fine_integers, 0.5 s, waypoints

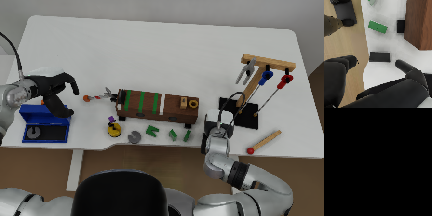R 283 -225 48, -2 2 -100, 98 -17 -2, 67, tips -9 66 198, -14 154 200, -17 98 120, -37 101 116, -58 102 120. L 360 201 169, -7 -34 -94, 99 -15 -1, 54, tips -6 69 202, -4 138 207, 5 92 125, 26 97 121, 46 100 126. Camera -22 -13 868, 45 -7 -89, -5 -100 5
28290,-22505,4792,-23854,-20017,-25,6745,-850,6608,19777,-1431,15383,19997,-1686,9790,12028,-3747,10096,11617,-5781,10247,12030,36009,20108,16875,21944,18848,-4067,5439,-555,6871,20210,-425,13804,20675,521,9218,12460,2553,9741,12138,4557,10049,12582

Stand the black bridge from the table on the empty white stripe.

28553,-22906,4955,-24025,-20036,37,6404,-848,6583,19780,-1433,15398,19999,-1686,9791,12027,-3747,10096,11617,-5781,10247,12029,36016,20097,16873,21952,18844,-4061,6109,-555,6938,20195,-426,13757,20663,521,9219,12459,2553,9742,12137,4556,10051,12578
